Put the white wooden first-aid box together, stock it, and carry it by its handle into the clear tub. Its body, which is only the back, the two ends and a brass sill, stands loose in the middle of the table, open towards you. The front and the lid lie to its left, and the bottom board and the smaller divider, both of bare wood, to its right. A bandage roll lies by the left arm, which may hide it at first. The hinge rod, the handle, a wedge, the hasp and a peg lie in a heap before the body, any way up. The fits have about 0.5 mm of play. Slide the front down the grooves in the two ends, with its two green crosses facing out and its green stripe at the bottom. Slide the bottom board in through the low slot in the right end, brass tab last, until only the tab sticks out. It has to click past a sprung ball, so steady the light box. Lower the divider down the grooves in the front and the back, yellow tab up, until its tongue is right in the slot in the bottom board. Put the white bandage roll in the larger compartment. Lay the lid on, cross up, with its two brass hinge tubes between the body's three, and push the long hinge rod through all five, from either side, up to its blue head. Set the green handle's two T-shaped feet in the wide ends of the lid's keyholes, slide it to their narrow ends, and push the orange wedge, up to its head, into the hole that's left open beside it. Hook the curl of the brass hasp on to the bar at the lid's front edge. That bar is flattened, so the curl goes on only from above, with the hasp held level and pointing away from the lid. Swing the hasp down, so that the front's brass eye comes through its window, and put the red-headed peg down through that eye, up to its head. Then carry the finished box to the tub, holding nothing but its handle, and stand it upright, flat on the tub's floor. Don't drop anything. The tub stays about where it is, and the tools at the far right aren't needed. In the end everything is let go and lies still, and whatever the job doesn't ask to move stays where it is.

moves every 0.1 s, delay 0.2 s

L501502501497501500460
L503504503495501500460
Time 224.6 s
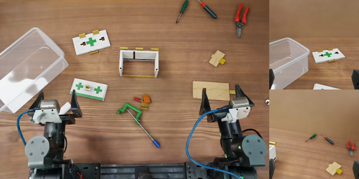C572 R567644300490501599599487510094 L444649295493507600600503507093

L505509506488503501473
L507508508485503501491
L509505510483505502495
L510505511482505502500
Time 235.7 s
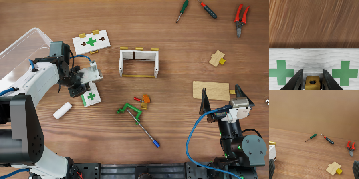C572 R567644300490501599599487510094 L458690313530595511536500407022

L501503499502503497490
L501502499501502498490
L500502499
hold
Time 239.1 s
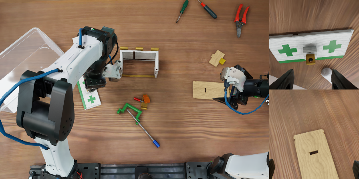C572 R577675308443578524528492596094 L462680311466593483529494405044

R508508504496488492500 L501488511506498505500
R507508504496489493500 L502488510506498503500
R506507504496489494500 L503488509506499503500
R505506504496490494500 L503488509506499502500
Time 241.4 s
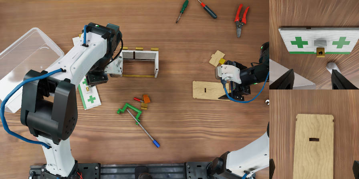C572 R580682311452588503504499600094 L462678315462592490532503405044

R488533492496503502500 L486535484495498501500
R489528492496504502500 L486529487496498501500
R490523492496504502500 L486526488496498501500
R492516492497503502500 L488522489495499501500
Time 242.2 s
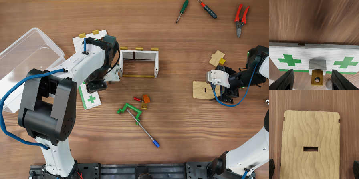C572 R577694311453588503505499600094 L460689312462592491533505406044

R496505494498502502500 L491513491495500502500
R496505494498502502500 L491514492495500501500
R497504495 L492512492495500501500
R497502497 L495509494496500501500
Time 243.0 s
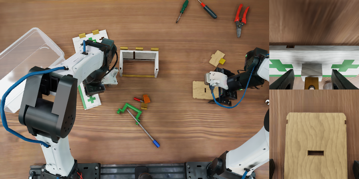C572 R576695310451587502507501600074 L457692310461591487533500406022

R500500500500500500460 L500500499500500500480
R500500500500500500460 L500500499500500500480
R500496500 L500496499
R500493500 L500492499
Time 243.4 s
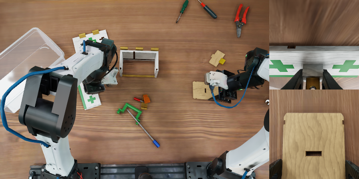C572 R576695310451587502507501600074 L457692310461591487533501406022

R500487501 L500486500
R501482501 L501480501
R497480508 L506474504505498498490
R494479518504499498490 L512468510510496495490
R485478530506499498490 L519460515516493491490
R477480536506499499490 L525455517520490488490
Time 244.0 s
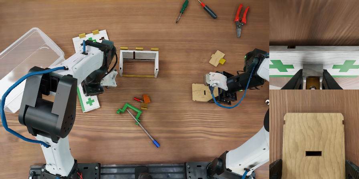C572 R574694308450587499506505600074 L456690307460590483534498406022

R480483531504500499490 L523461515518491489490
R479487532503500500490 L525464514517491488490
R478490534 L526466513517490488490
R475490535 L527466513518490488490
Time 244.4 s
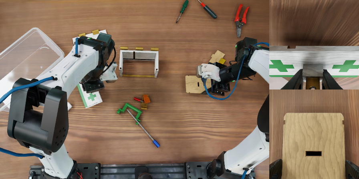C572 R567690317451587500503502600074 L459681310467594493541507409022

R473489536502500501490 L529463514520489486490
R472488537 L531463513521488485490
R478489530 L526468509517490487490
R483490522 L527470506516489487490
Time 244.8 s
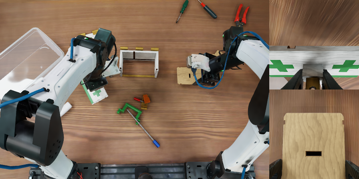C572 R558690327451587500501501600074 L465674313477597506550517415022

R487490519501501501490 L528471506517488485490
R492491515 L531470506520487484490
R495491511 L531469505520486483490
R499492508 L530471504520485483490
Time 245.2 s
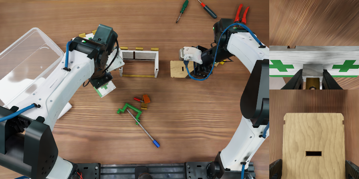C572 R552689332451587500501501600074 L471667317486597522560526424022

R499492508 L529474503519485482490
R499492508 L529477503519485482490
R499492508 L528477503518485482490
R499493506 L528480503518485483490
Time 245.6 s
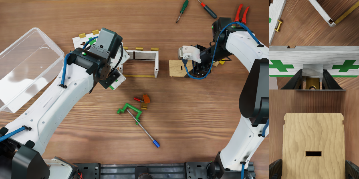C572 R552689332451587500502501600074 L480662319497591541573530439022

R499496503 L526481503519484483490
R500498501 L524483503519484484490
L521484503519484484490
L520485505519483484490
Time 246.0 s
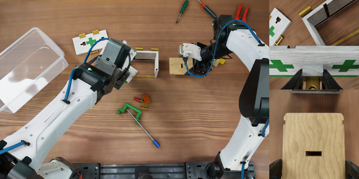C572 R552687334450587501502500600074 L489660322505581558584528454022

L520487505519483484490
L519489505519483483490
L518492504519483484490
L517498504518483485490
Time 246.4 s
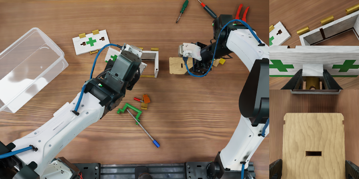C572 R552687334450587501502500600074 L496659324508566574593522471022

L517503504517483486490
L509504501511487490490
L506504500509489492490
L508500501510490491490
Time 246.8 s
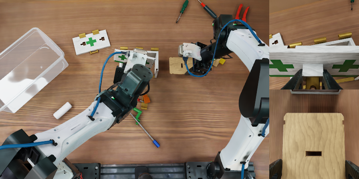C572 R552687334450587501502500600074 L503661326505551586598513486022

L510502500509492492490
L508504497505494494490
L505502496504495496490
L507499496504496495490
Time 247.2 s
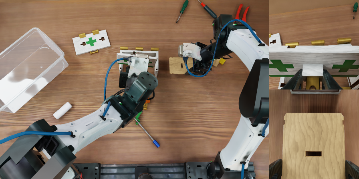C572 R552687334450587501502500600074 L504664326502544590599508494022

L506498496503497496490
L506499495502498497490
L506499495502498497490
L507498495502499497490
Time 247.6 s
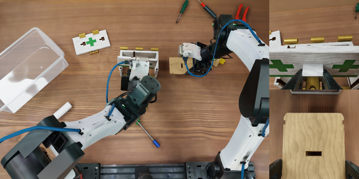C572 R552687334450587501502500600074 L505666326500542591600508496022

L506497496502499497490
L506495497502499496490
L506494498502499496490
L506494498502499497490
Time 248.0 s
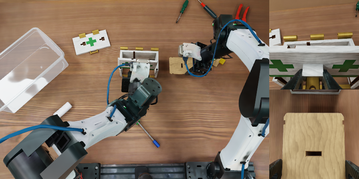C572 R552687334450587501502500600074 L505667325500542591600508497022

L506494498502499497490
L506493498502500497490
L504494499502500497490
L503494500502499498490
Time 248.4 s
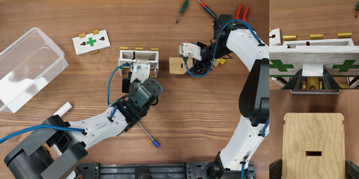C572 R552687334450587501502500600074 L506667324500542591600507497022

L501496500
L501496500
L501497501
L501497501
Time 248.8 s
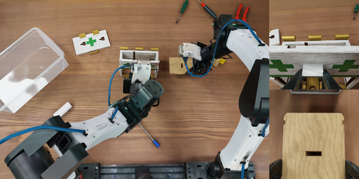C572 R552687334450587501502500600074 L507666324500541591600505498022

L501497501
L501497501
L501497501
L501497501
L501497501
L501497501
L501497501
L501498501
L501498501
L501499500
L502500499500501500490
L502501499
L502501499
L502502499
L502503499
L501504499499501501490
L501506499
L501507499
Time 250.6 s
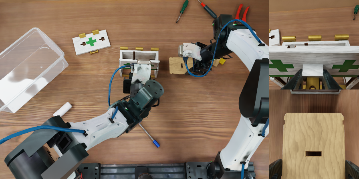C572 R552687334450587501502500600074 L507666324500541591600505498022

L501507499
L501507499
L501507499
L501507499
L501507499
L501506499
L501504499
L500503500
L500502500
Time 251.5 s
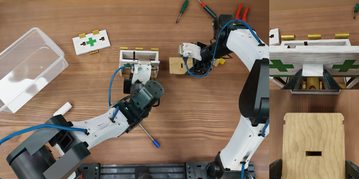C572 R552687334450587501502500600074 L507667324500541591600506498022

hold
hold
hold
hold
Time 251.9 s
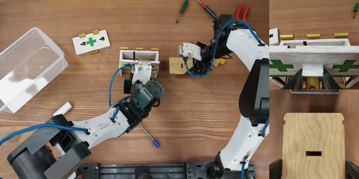C572 R552687334450587501502500600074 L507668324500541591600506497022

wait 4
L499501500
L500502500
L500502500
L500503500499500501490
L501502500
L501502500
L501503500
L501503500499500501490
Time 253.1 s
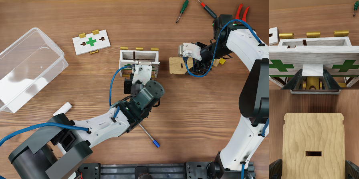C572 R552687334450587501502500600074 L507669324500542591600507497022

L501503500
L502502500
L502502500
L502503501
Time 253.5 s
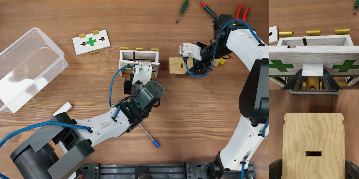C572 R552687334450587501502500600074 L507670324500542591600507497022

L502503501
L502502500
hold
hold
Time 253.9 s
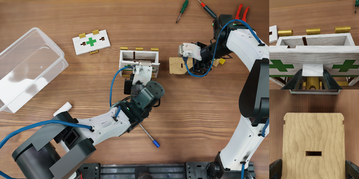C572 R552687334450587501502500600074 L507671324499543590600508497022

hold
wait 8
L500500501499500499509
L498500502
L498500501499500498500
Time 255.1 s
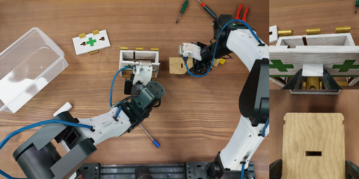C572 R552687334450587501502500600074 L507671324499543590600508497022

L497501501500500497500
L496502501500500496500
L495503500500500495500
L495504499500500494500
L494505498499500494500
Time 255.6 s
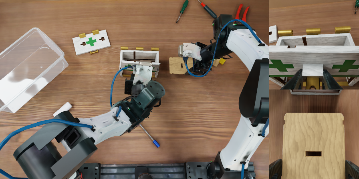C572 R552687334450587501502500600074 L508670324500542591600507497022

L492508497499500496500
L491508498499500497500
L491510498
L491511498
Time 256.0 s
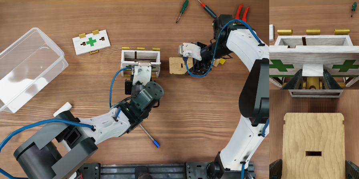C572 R552687334450587501502500600074 L508671324503541591600500497022

L491513498
L491514498
L491515498
L490516498
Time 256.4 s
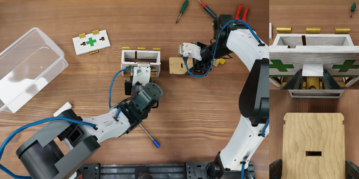C572 R552687334450587501502500600074 L509672324503541591600499497022

L490518498
L490519498
L490519497
L490518497
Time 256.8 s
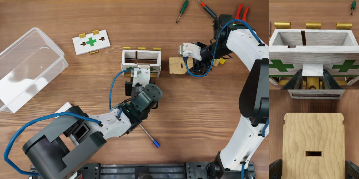C572 R552687334450587501502500600074 L509676324504541591600498496022

L491518497
L492518496
L491516496
L490516496
